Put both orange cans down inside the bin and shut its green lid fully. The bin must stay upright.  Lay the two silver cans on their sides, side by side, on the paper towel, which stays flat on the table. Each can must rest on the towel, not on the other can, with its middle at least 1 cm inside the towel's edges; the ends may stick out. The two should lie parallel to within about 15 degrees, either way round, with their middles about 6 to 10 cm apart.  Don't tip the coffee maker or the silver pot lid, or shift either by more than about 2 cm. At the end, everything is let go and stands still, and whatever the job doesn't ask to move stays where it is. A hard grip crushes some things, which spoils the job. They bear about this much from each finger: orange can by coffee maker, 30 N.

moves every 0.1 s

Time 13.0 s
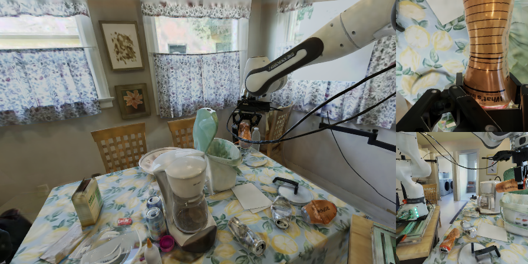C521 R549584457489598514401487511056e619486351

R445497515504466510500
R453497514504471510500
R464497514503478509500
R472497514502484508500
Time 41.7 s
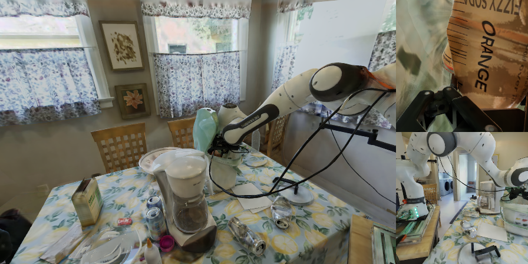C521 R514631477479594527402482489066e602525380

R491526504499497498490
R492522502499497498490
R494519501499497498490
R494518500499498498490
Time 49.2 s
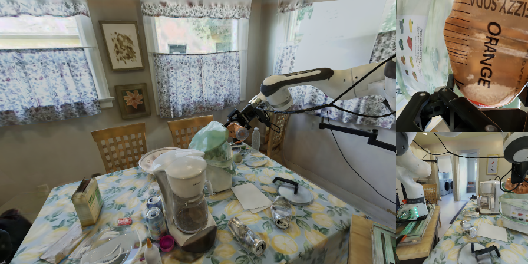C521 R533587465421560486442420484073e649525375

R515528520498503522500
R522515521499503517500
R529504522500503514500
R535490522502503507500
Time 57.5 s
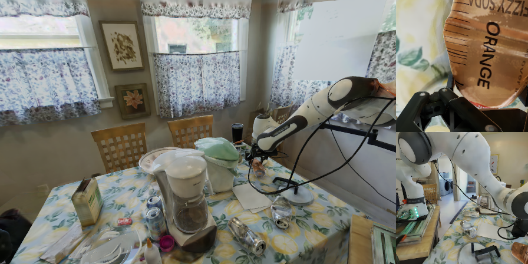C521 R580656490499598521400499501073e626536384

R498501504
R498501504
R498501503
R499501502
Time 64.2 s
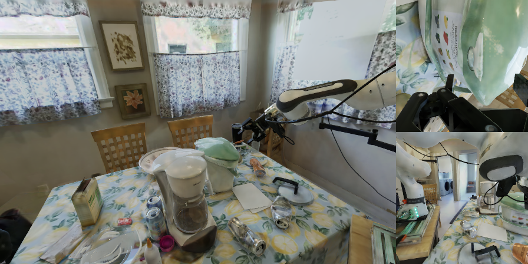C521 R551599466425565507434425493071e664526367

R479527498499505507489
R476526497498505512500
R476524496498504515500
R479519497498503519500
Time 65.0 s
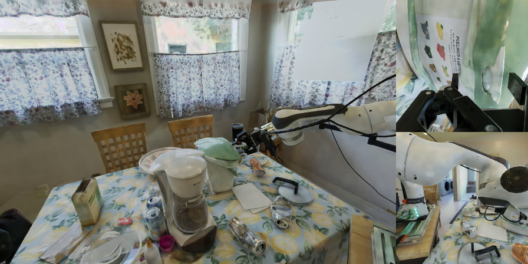C521 R541613466412546510453412499065e666547372

R491493504501501516500
R494491503501500512500
R497490501501500508500e504514497
R498490500501500506500e502506498
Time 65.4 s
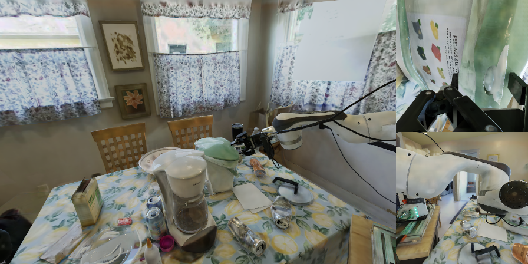C521 R539613466408538511461408500065e666555371

R499490500501499504500
R499491500501499503500
R500493499
R500497498
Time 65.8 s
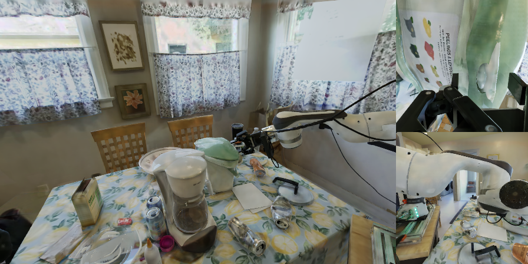C521 R539611467408536511463407498065e666555371

R501499497
R500500497
R500500497
R500500498
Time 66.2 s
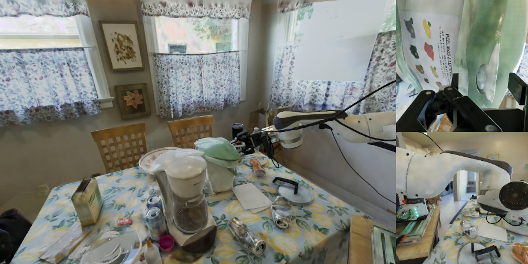C521 R539611467407536511464407498065e667556371

hold
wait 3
R497498498500500501500
R495496497
R495491497
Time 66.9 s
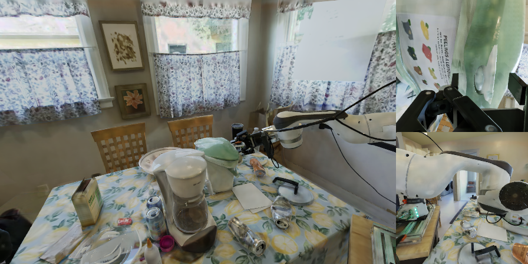C521 R538610466407535510465406498065e667556371

R496487498
R498482499500501497500e498473501
R500479499499501495500e496463501
R499474499500501491500
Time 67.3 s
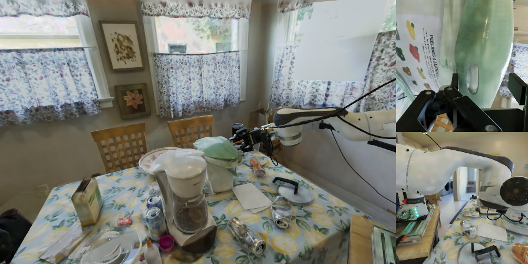C521 R537605466406533510467406499065e667553371

R498469499501501488500
R493464498500501485500
R488462498500501482500
R484461497499501481500
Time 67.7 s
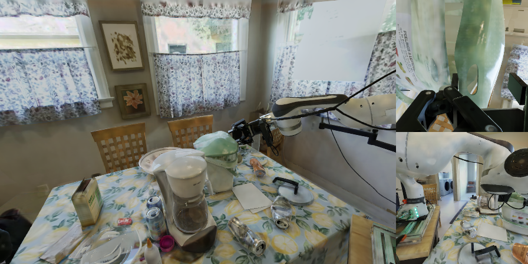C521 R535593466409540510460409497065e664541371

R482460497500500480500
R482460496500498480500
R484460497500497481500
R484460500500497481500
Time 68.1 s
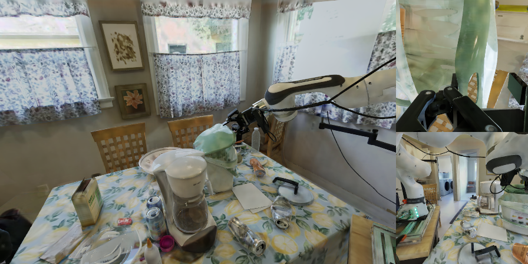C521 R528581463415552506448415494065e657525371

R483460502501497482500
R479461502501497482500
R476461502502497482500
R474464503502498483500
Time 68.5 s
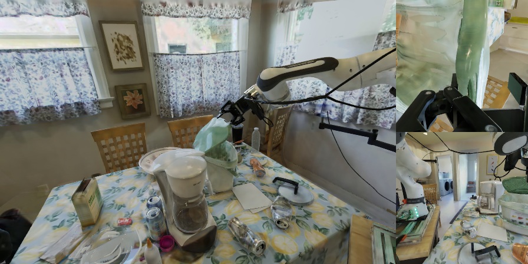C521 R521569461421562500438422490065e647514371

R473467504503499483500e453469496
R475473506504501484500
R477477507504502484500
R479481508504504485500
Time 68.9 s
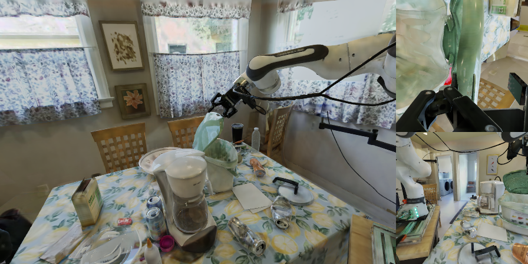C521 R511561459428569498431429486065e637508370

R480483509504504486500
R482485509504504487500
R483486509505504487500
R486487510505505488500
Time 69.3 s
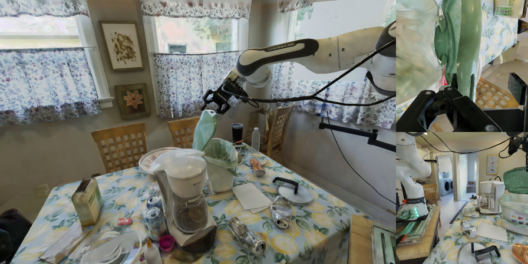C521 R504557457434575498426434485065e628505370

R488488510505505489500
R491489510504505490500
R493490510504505491500
R495492510504504492500
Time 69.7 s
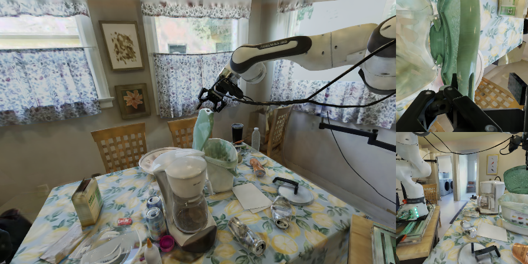C521 R500555457438578499423438485065e622504370

R497493510504504493500
R500494511504504494500
R503495511504505494500
R504495511503505495500
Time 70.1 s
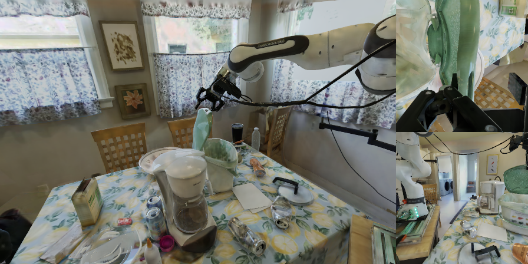C521 R498555457439579499422440484065e620504370

R504496510503504495500
R504496509503504495500
R503496507503503496500
R502497504502502497500
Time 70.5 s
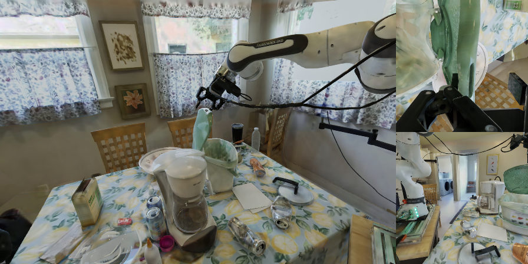C521 R499554459441581503420442485065e619504370

R501499502
hold
hold
R500502500
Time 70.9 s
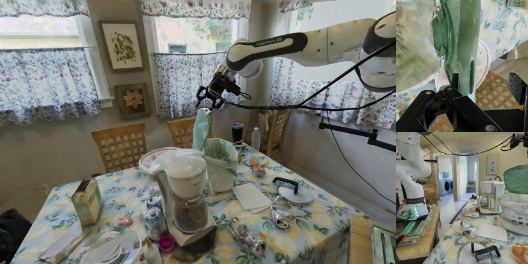C521 R499553460443582504418444486065e618503369

hold
hold
hold
hold
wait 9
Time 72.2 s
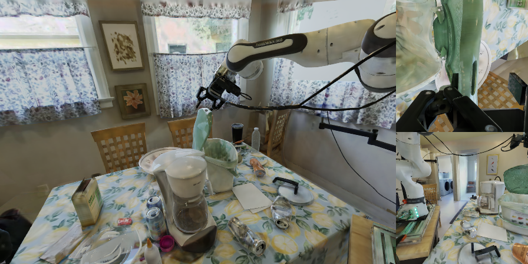C521 R500554460443582504418444486065e618503369

R499499499
hold
hold
hold
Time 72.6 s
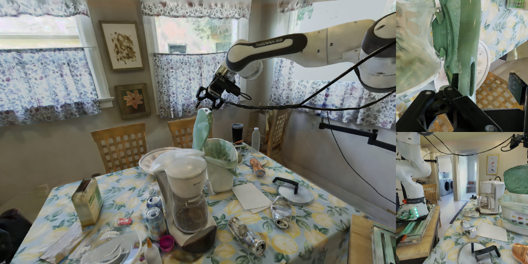C521 R499554459443582503419444486065e618503369

hold
hold
R501499501501500500523
R500500500500500500523
R500500500500501500520
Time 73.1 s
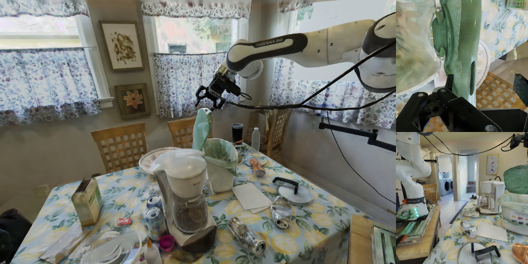C521 R499554460442582503419443485080e618503369

R500500500500501500511
hold
hold
hold
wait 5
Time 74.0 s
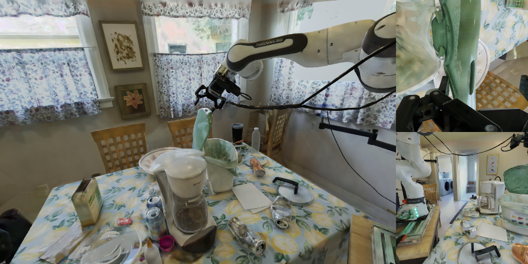C521 R499553460442582504419443486087e618503369

R506493499
R511485499
R520476498
R528471497500500498500
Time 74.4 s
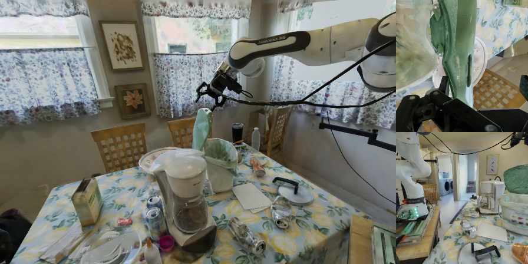C521 R501549461441580505420442486087e620502369

R539482495500499494500
R546494493501499491500
R553513492501498488500
R558527492502498485500
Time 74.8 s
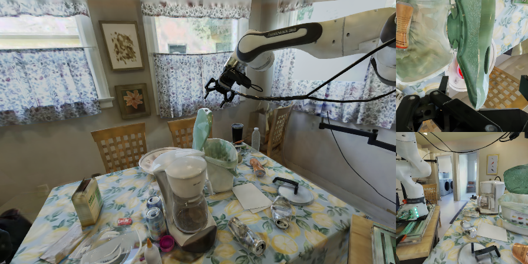C521 R514548461446584506416447487087e626499365

R566539493502498483500
R572545495503498480500
R575552499503498479500
R574556503502499479500
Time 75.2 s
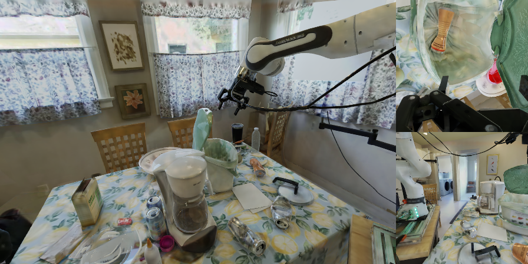C521 R532562461459591507409460486087e631496361

R569560508501500481500
R563562513500501483500
R558563517499502484500
R552564521499502486500
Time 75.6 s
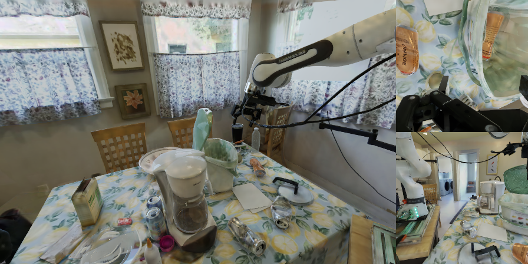C521 R553582464475597506403476490087e633497362

R546565523499502488500
R541567525498503489500
R539567526497504489500
R538566528497504489500
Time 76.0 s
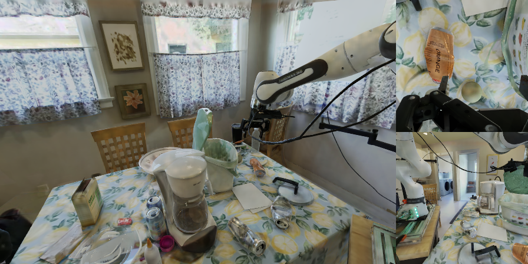C521 R568603469488599504401488493087e634503367

R534559529497504491500
R531554528498504491500
R525544525498503493500
R521537523498503493500
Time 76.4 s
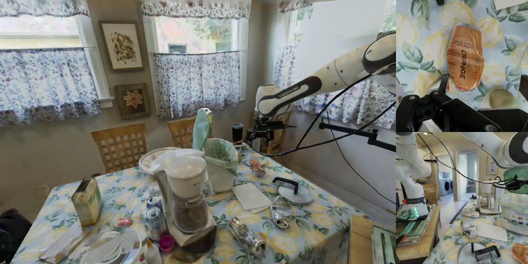C521 R578619474495600501400495498087e633511373

R514526519498502494500
R510519516498502495500
R505510511499501496500
R503504509499500496500
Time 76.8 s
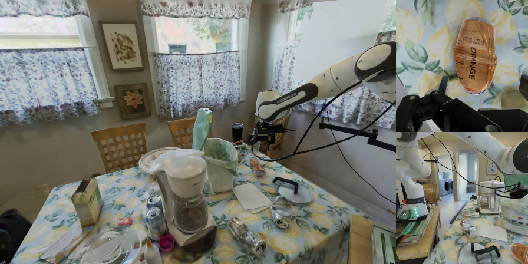C521 R581625477497600501400497500087e633516376

R502501507499500496500
R502500506499500496500
R502501505499500496500
R502502504499500496500
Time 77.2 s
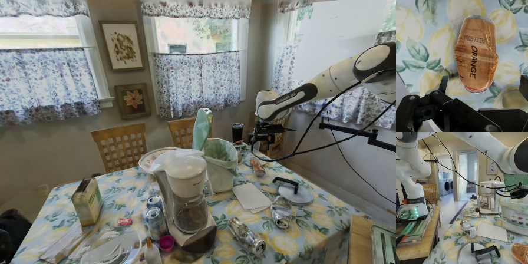C521 R582625478498600501400498500087e632516377

R501502504499500497500
R500501503
R500501502
hold
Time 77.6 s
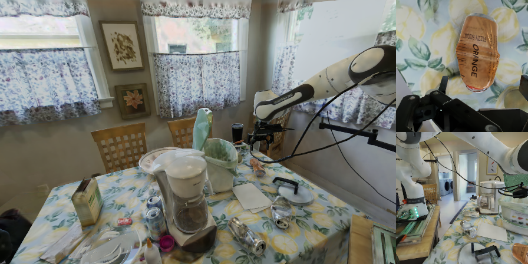C521 R581625478500600500400500500087e630517377

hold
hold
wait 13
R499507504503499500500
R499515509506499500500
